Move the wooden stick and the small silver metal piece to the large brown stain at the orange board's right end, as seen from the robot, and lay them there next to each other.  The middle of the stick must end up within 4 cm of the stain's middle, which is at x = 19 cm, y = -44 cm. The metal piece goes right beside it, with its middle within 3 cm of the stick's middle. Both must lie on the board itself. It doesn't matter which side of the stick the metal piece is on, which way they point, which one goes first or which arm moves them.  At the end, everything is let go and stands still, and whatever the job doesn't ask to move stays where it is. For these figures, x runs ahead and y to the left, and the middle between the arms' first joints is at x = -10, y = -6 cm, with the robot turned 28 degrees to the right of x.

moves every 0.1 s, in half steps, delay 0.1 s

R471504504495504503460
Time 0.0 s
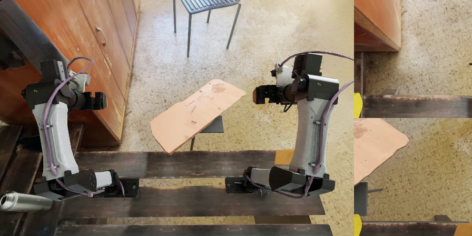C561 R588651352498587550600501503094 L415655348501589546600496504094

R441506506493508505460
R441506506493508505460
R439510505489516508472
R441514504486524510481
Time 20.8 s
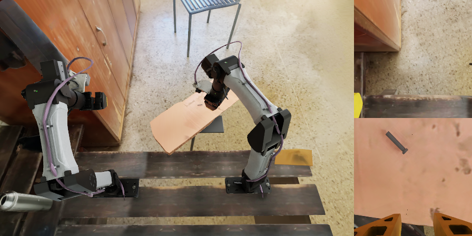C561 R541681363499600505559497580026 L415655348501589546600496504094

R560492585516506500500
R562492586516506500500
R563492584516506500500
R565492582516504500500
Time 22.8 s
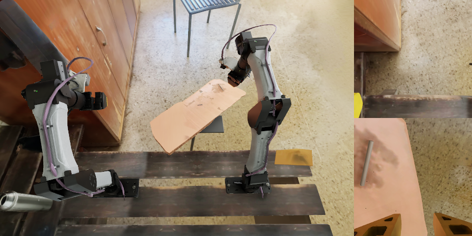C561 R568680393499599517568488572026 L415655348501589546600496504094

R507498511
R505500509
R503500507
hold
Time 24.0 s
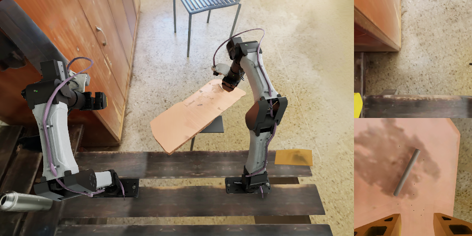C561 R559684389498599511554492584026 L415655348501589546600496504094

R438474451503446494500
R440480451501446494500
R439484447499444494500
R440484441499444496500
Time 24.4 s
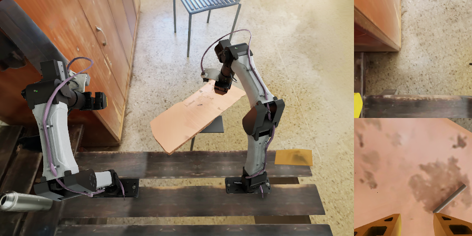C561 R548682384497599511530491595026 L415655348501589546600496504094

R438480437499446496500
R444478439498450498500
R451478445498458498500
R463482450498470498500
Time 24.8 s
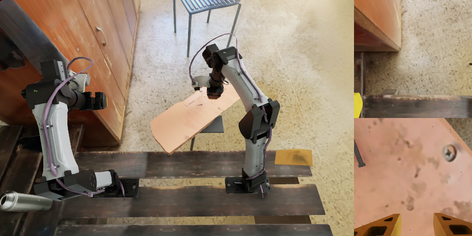C561 R538682377496600508504492600026 L415655348501589546600496504094

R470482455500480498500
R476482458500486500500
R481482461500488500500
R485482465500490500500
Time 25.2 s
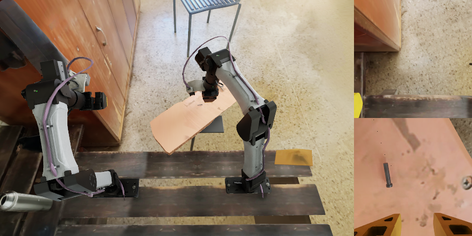C561 R532682374496600507493493599026 L415655348501589546600496504094

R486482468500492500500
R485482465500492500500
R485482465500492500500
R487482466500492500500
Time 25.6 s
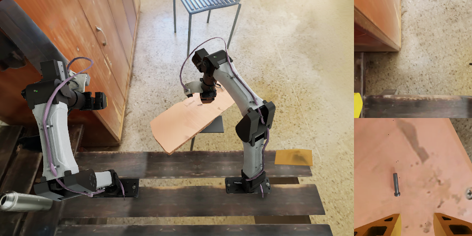C561 R529682372496600507489493599026 L415655348501589546600496504094

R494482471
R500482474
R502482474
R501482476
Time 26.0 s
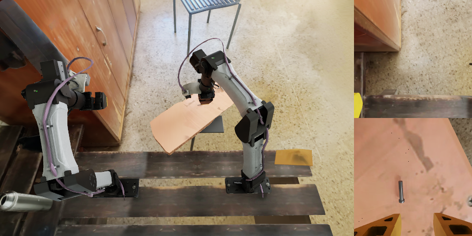C561 R528682371496600507488493599026 L415655348501589546600496504094

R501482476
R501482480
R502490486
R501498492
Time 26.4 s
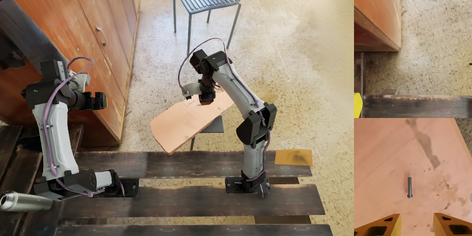C561 R528680369495600507486492599026 L415655348501589546600496504094

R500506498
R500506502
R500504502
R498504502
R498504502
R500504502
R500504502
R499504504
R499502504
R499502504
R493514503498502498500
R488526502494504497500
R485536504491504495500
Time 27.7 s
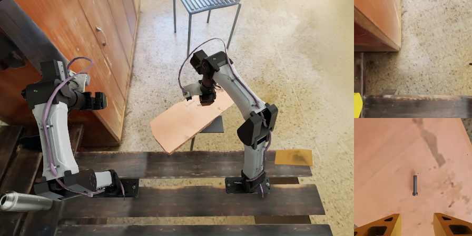C561 R528680368496600507486493599026 L415655348501589546600496504094

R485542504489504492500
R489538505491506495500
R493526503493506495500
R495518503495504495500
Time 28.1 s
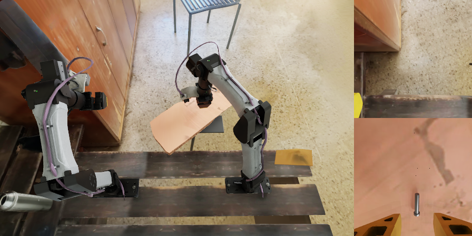C561 R526685368499600501486498599026 L415655348501589546600496504094

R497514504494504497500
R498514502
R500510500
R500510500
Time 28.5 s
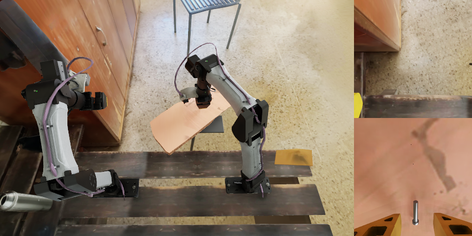C561 R526687368500600500487500599026 L415655348501589546600496504094

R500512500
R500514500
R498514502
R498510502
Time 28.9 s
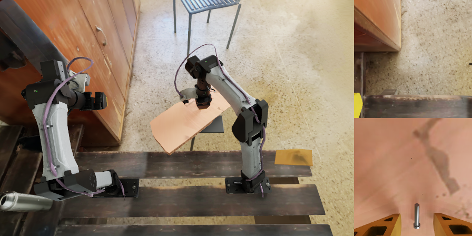C561 R526689368500600499487501599026 L415655348501589546600496504094

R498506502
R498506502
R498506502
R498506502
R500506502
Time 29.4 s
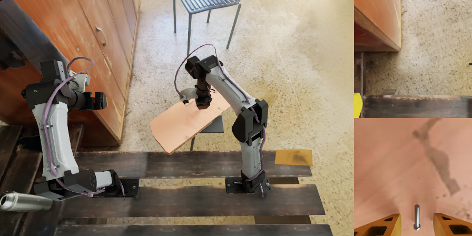C561 R526689368500600499488501599026 L415655348501589546600496504094

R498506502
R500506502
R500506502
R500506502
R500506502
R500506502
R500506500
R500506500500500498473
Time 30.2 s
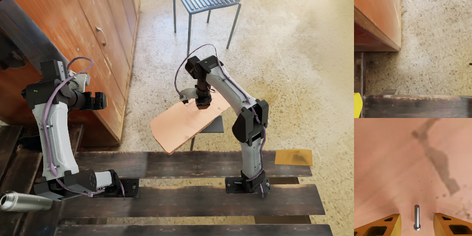C561 R526689368500600499488501599026 L415655348501589546600496504094

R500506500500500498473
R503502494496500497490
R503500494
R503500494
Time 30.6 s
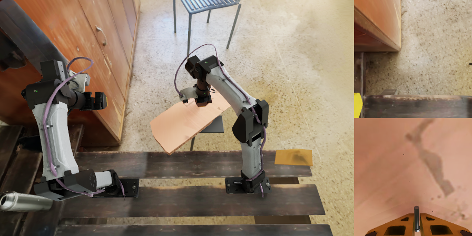C561 R526689369499600501488499599004 L415655348501589546600496504094

R503500494
R503482494500500500497
R503462494502500500497
R503448496508500503497
R503436496513500508497
R503448492509500505497
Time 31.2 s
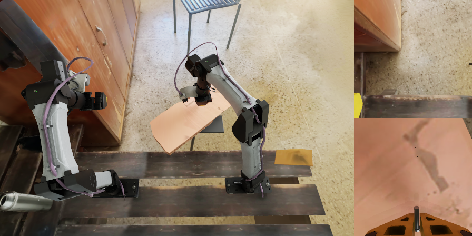C561 R525687369499600502489498599004 L415655348501589546600496504094

R505452491509500505497
R505452491509498505497
R505454491509498505497
R505454491509498505497
R505456491507498505497
R505460493508500503497
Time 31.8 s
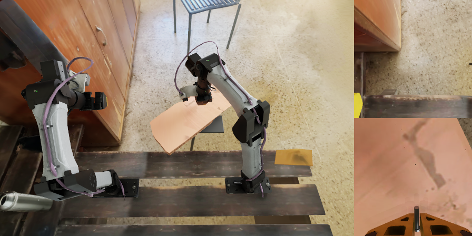C561 R526685369498600503489496599004 L415655348501589546600496504094

R503472494
R500490498
hold
R500504502
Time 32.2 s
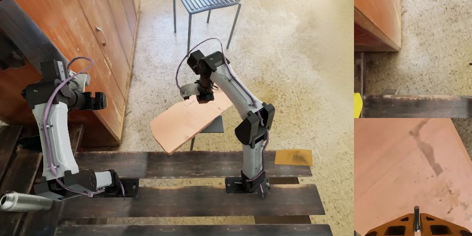C561 R526680368496600506488493599004 L415655348501589546600496504094

R499504504
R499504504
R499506504
R501508504
R501508504
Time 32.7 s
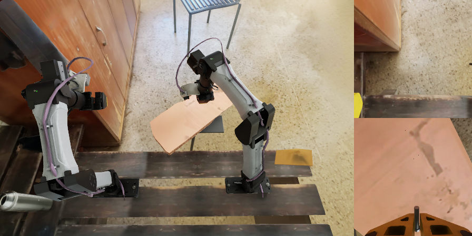C561 R526679368496600507488493599004 L415655348501589546600496504094

R502508502
R500506502
R500506502
R512504516500514502497
R524502528501528504497
R533502535501540504497
R536500542503548507497
R534502541501552506497
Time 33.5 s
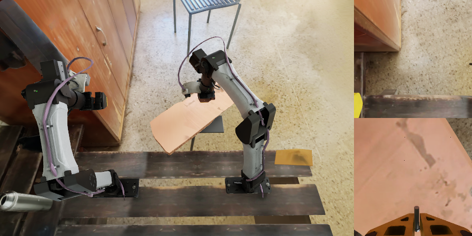C561 R529680370496600507500493600004 L415655348501589546600496504094

R529502538501554506497
R527502536501554506497
R528502532501556506497
R528502532501556506497
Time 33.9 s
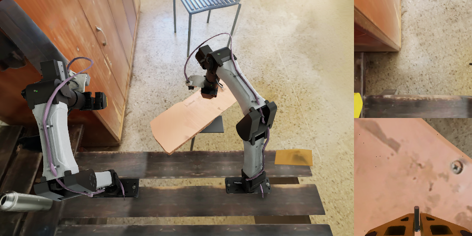C561 R533680375496600509525493597004 L415655348501589546600496504094

R528500532501556506497
R527502534501556506497
R530504533501556506497
R532506533501556506497
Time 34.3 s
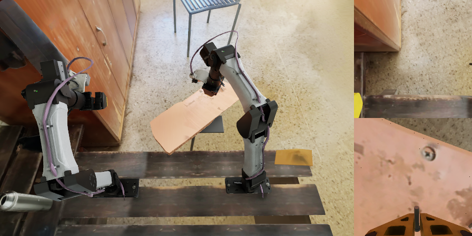C561 R537680379496599510549493587004 L415655348501589546600496504094

R532504533501556506497
R531504537501556506497
R533506537501556506497
R537510538501556506497
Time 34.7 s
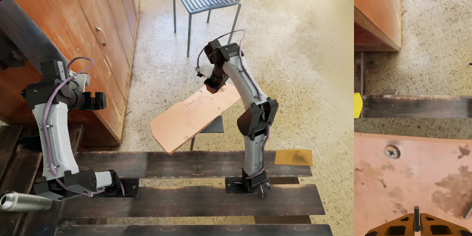C561 R542681383496599511570495571004 L415655348501589546600496504094

R539512536501554506497
R530508531503540507497
R522510527501530504497
R517514525500520502497
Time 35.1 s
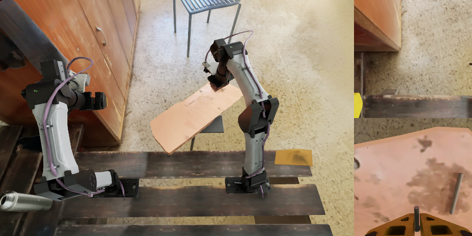C561 R547683386497599510585497553004 L415655348501589546600496504094

R515518524498514502497
R517520521498512502497
R516514516498510502497
R512512514500508502497
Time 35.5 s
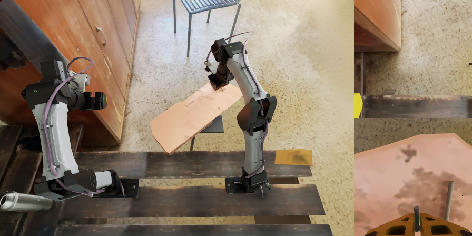C561 R548685388498600509588497548004 L415655348501589546600496504094

R508514511
R507514509500504500497
R507516507
R507514507498502500497
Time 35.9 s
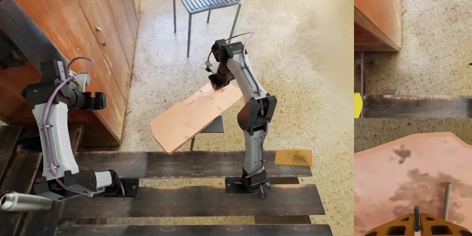C561 R549686388498600509589498546004 L415655348501589546600496504094

R507514507
R507512507
R507512507
R507508509
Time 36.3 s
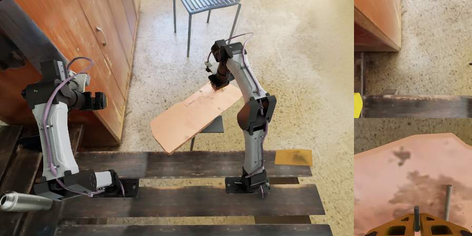C561 R549687388498600508589498546004 L415655348501589546600496504094

R507506509
R507508507
R505504505
R502502502
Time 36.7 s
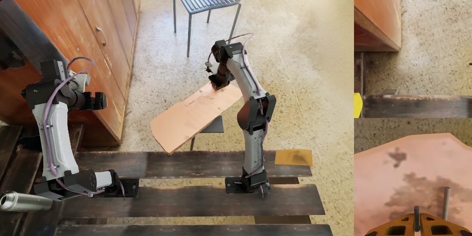C561 R549688389499600508589498545004 L415655348501589546600496504094

hold
hold
hold
R498502498498500500514
R500500498498500500509
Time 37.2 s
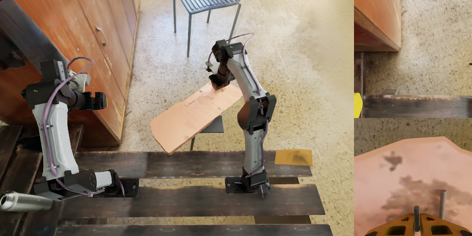C561 R549688389498600508589498545005 L415655348501589546600496504094

R500500498498500500506
R498498500
hold
R500496500
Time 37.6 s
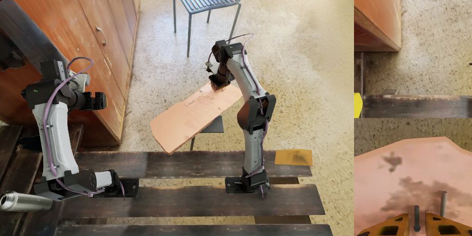C561 R549689390499600508589498545012 L415655348501589546600496504094

hold
R500478498506500503500
R500458498512500504500
R500442498518500505500
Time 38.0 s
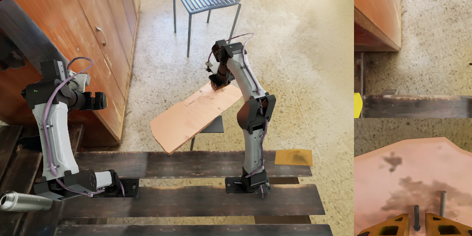C561 R549688390499600508589498545012 L415655348501589546600496504094

R500424498521500507500
R505402482527500508500
R509386469529500508500
R510382457529500508500
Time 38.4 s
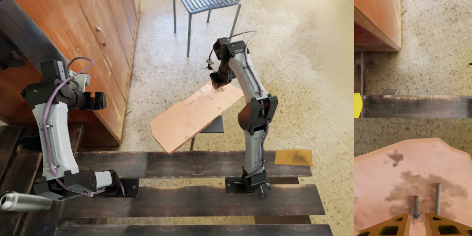C561 R550682389497599513589497545012 L415655348501589546600496504094

R512390455525500508500
R509430467516500504500
R505466479508500503500
R501486490
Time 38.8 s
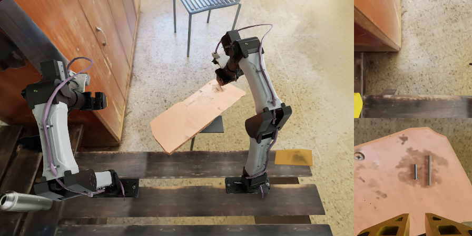C561 R551668384494597524589495544012 L415655348501589546600496504094

R501488492
R501484494
R501484494
R501484496
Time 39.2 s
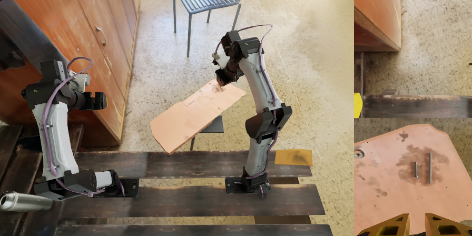C561 R551669383494597523589495545012 L415655348501589546600496504094

R500484498506500503500
R498488502
R500496502
hold
